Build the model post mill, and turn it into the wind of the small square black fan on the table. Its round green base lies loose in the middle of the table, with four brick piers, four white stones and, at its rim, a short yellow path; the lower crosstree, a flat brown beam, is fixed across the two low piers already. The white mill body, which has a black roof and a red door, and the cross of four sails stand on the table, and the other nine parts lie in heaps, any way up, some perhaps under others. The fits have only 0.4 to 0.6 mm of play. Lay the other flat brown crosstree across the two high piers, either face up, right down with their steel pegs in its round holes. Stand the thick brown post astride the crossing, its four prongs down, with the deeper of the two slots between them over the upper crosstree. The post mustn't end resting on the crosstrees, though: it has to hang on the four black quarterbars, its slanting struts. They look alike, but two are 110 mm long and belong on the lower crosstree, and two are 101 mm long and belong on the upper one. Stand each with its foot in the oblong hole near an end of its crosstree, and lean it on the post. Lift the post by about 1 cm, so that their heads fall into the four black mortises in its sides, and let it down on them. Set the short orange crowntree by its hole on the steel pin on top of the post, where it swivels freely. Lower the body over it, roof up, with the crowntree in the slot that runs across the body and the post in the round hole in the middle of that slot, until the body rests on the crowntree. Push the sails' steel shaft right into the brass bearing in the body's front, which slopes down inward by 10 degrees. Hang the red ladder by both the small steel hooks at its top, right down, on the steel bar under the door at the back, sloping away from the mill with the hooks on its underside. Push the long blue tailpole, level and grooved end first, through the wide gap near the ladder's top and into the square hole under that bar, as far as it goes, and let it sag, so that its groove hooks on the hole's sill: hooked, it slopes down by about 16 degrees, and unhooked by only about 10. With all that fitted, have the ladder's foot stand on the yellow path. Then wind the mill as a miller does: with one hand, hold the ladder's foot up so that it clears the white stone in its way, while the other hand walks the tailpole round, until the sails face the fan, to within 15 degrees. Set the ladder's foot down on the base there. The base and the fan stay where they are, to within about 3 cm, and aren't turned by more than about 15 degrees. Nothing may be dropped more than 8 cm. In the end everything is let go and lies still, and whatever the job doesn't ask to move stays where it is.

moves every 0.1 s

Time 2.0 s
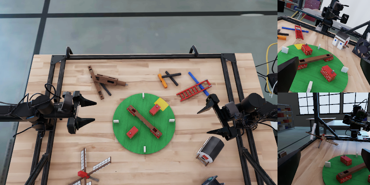C565 R564701311405494468468503595080 L458708326599510503506466406080

R500500506496506497500 L499504508498497506500
R500500513493511494500 L497508517497493512500
R500502523488519490500 L495514527495489520500
R500503528485524487500 L493518533494486524500
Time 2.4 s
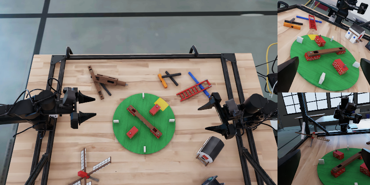C565 R564701315402500480481513597080 L457711332596525511520464409080

R501504530484526486500 L493519536493485526500
R501505531484526486500 L493519536493485527500
R501508530484525486500 L492518537492485527500
R501509529484525486500 L492519536492486527500
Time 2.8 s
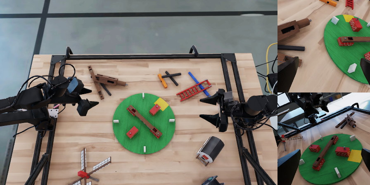C565 R564704329404522518526536590080 L453720349572564526555470422080

R501511529484525486500 L492519536493485526500
R502512529484526486500 L492519536493485527500
R502514529484526486500 L494512527495489520500
R502515528484525486500 L496508517497493513500
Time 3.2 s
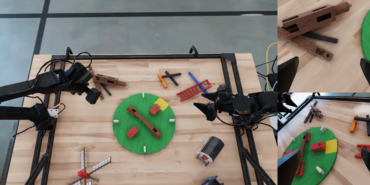C565 R565709340422547542562545564080 L449727361543586529575485435080

R502517529485525486500 L498505507498497506500
R502519528484525486500 L499502503
R503521527484526486500
R503521527484526487500
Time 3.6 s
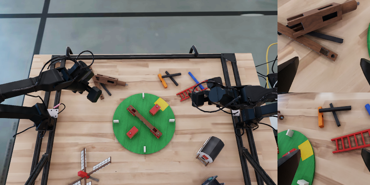C565 R565718351452571552588539528080 L449727362539587529577487437080

R503523527484525486500
R502524527484525486500
R502519519488518490500
R501513512493512494500
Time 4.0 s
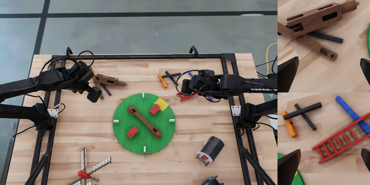C565 R566726360480586547597525494080 L449727362539587529577487437080

R500506505497505497500
R500502502
hold
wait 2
R499502505495505503500 L503501503502506504500
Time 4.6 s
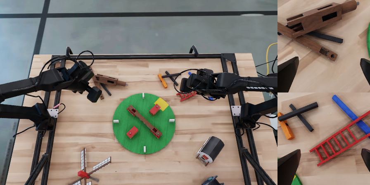C565 R566727361483587546597524491080 L449727362539587529577487437080

R497503510490509505500 L507501505504512507500
R495505518483515509500 L511502509507519511500
R493506523479518511500 L513503512508523514500
R494507525477520512483 L514503514509525516493
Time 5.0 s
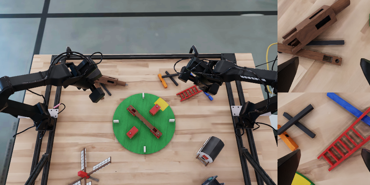C565 R564729369480594527588529463077 L453729366532591526556504417079

R493506523477520513483 L515502514509526516493
R493506524477520512471 L514503513509526516491
R493506524477520512480 L515503513509526516494
R493506523477520512476 L515504513509525516495
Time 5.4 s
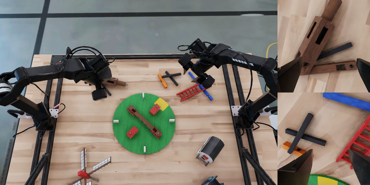C565 R562732379469595504568525431044 L459730371522594527520522405069

R493506524476520512486 L515503514509525516500
R492506525477520512491 L514503514509525517500
R492506524477520512500 L514503514509526517500
R493506524477520512500 L510508511505517510500
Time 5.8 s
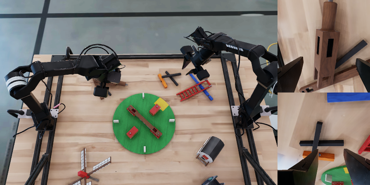C565 R559735389453587486542508410032 L465732377511594531480533408068

R493505525477520512500 L505513509502508504500
R492509515484514508500 L501510505
R489512506492507504500 L501504502
R492509499498502501500
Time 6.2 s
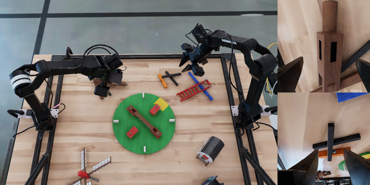C565 R555739394442579479526493404032 L465735378510594531476533409068

R498503500
hold
hold
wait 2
R492510496499498501500 L501513504500499501500
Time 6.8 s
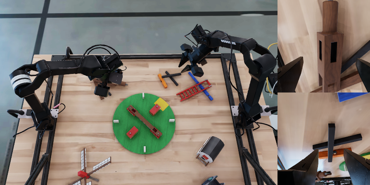C565 R555739394442579479526493404032 L465735378511594531476533409068

R485521492498496501500 L504527509
R484522491498497501500 L503528509501499501500
R488517494 L502520507
R493510497 L501512505
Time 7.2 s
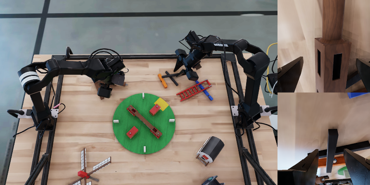C565 R549747391442578476529492405032 L467745382509594532477534409068

R495507498 L500508503
R497503499500500500467 L500504501500500500460
R499501499500500500467 L500502500500500500460
R500500500500500500480 L500500500500500500460
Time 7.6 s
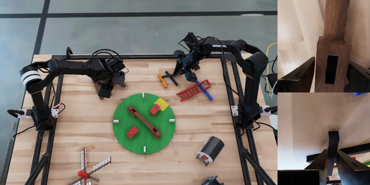C565 R548748390442578476529492405009 L467746382509594532477534409036

R500500500500500500491 L499500500499500501464
R500500500500500500491 L499500500500500501467
R500500500500500500491 L500500500500500500467
L500501500500500500467
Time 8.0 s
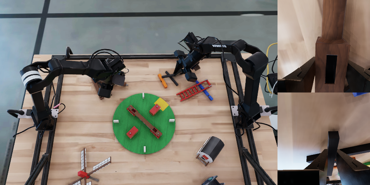C565 R548748390442578476529492405009 L467746382509594532477533409034

hold
hold
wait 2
R500496500 L499496500
R500492500 L499492500
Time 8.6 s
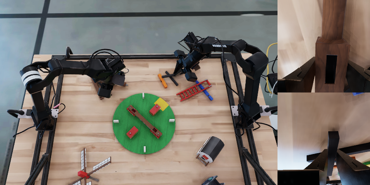C565 R549747390442578476529492405009 L466746382508594532477533409034

R500481500 L500474500
R500474500 L501460500
R500482500 L501471501
R500494500 L500491500
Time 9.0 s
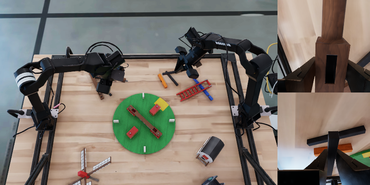C565 R549740391442578476529492405009 L467735382509594532477533409034

hold
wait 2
R500492497503497500491 L496495494498502500490
R500484493507494501491 L492490487496503501490
R501482485515486503491 L481498470491506502490
